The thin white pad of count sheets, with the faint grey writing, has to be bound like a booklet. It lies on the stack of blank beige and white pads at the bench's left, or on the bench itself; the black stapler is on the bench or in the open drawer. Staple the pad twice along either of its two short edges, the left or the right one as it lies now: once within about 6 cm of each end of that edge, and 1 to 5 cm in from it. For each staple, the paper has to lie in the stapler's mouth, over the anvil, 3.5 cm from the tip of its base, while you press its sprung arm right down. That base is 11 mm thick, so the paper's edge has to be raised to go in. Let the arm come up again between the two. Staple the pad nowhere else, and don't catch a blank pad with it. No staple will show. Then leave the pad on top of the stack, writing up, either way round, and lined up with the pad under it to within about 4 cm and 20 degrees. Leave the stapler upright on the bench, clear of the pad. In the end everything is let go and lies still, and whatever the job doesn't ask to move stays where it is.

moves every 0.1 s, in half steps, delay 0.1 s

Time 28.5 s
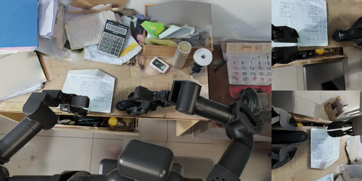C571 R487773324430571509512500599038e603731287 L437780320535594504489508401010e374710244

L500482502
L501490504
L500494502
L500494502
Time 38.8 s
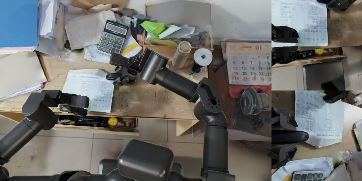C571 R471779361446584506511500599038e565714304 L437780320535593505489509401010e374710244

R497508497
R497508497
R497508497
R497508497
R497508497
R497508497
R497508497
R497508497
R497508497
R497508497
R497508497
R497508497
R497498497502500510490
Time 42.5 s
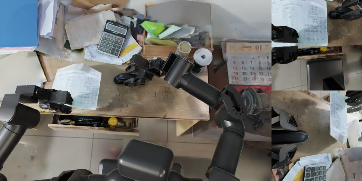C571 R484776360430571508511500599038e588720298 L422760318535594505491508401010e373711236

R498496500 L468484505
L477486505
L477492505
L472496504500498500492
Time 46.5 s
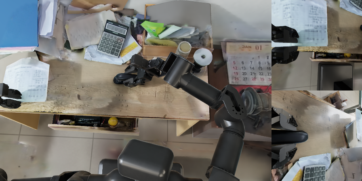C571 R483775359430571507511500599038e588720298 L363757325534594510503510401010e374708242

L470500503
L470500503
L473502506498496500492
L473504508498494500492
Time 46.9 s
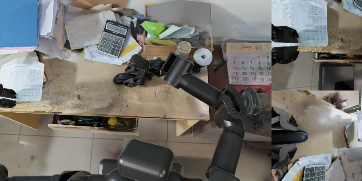C571 R483775359430571507511500599038e588720298 L358757326533594510505509401010e374708245

L473504508
L477502505500496498492
L479504509500492498492
L479508515500492500492
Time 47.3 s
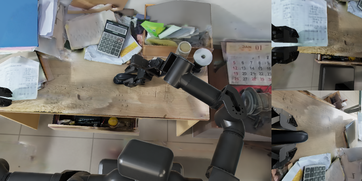C571 R483775359430571507511500599038e588720298 L353758327533594511508509401010e375707250

L480510519500492500492
L483508516500492500492
L487510515500490500492
L488512521500490500492
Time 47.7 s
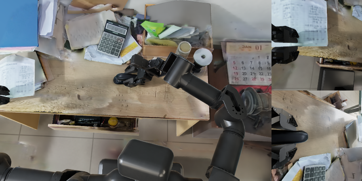C571 R483775359430571507511500599038e588720298 L349760332532594513515509402010e377707256

L489514523500488500492
L490512521500490498492
L496516517500490498492
L502522518500490500492
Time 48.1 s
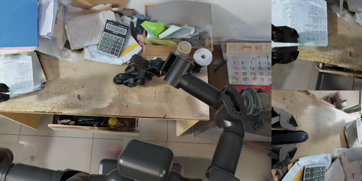C571 R483775359430571507511500599038e588720298 L348763336532594516522509403010e378707259

L506524515500492500492
L502518508500494500492
L504518507500494500492
L510520508
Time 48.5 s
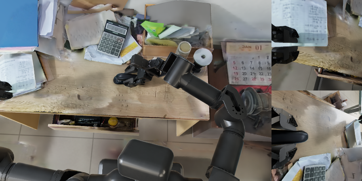C571 R483775359430571507511500599038e588720298 L349767339531594518526510404010e377708259

L512520508498496500492
L510518506498494500492
L508516506
L507516503
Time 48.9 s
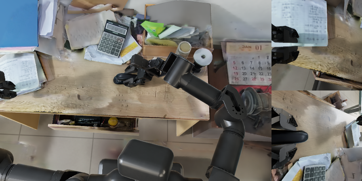C571 R483775359430571507511500599038e588720298 L351770341530594518528509404010e377708258

L507514505500496500492
L507512505
L505512503
L505512503500496498492
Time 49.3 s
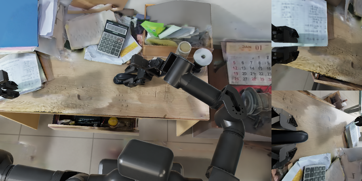C571 R483775359430571507511500599038e588720298 L353773342530594518530509405010e377709257

L505510503
L505508503
L503508503
L503508503
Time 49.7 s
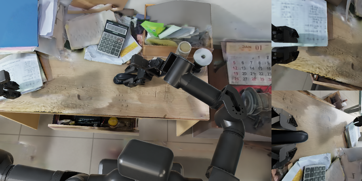C571 R483775359430571507511500599038e588720298 L353775342530594518531509405010e377709257

L505508503500498500492
L503508503
L502508502
L500510500
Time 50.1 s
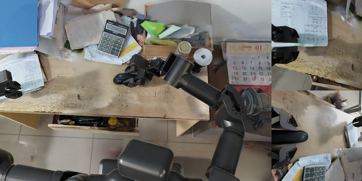C571 R483775359430571507511500599038e588720298 L354777343530594519532509406010e377709257

L502508502500498500492
L503508503
L505508503
L502508502
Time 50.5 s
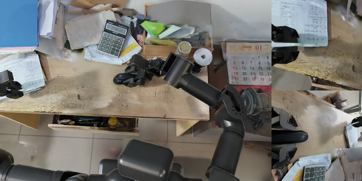C571 R483775359430571507511500599038e588720298 L355778344530594519532509406010e377709257

L502506500
hold
hold
hold
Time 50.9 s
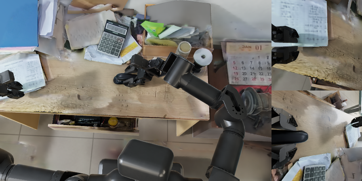C571 R483775359430571507511500599038e588720298 L355779344530594519532509406010e377710257

hold
R500500500500500500533 L498500500500498500540
R500500500500500500533 L498500500500498500540
R500500500500500500530 L500500500500498500535
R502506500500500498516 L500500500500500500517
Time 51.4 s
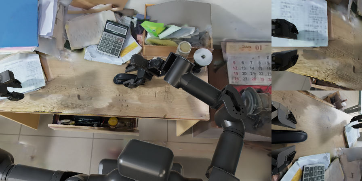C571 R483774360429570508511500599067e588720298 L355779344530594519533509406046e377710257

R502506500500500498506 L498498500500500500507
R500504500
hold
hold
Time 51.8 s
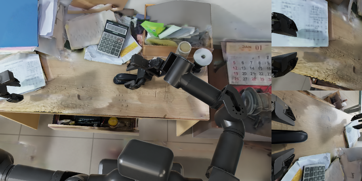C571 R483775360430571508511500599070e588720298 L355779344529594519533509406050e377710257

hold
R502498500
R504492499
R506482499 L501492496
R510474500 L501482494
R510472500 L498478492
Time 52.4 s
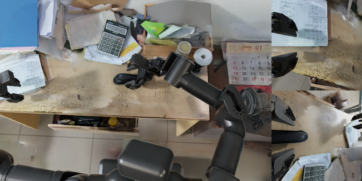C571 R484772360430571508511500599070e588719298 L355777343530594518533508406050e377709256

R510472498 L496476493
R509474496 L496474491
R510474498 L496470491
R508480498 L498476492
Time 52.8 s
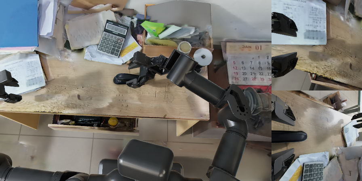C571 R486768359430571508511500599070e590716298 L355773341530594518533508406050e376709254

R506480499 L498478492
R508478498 L498474490
R510474498 L496470491
R508480498 L496476493
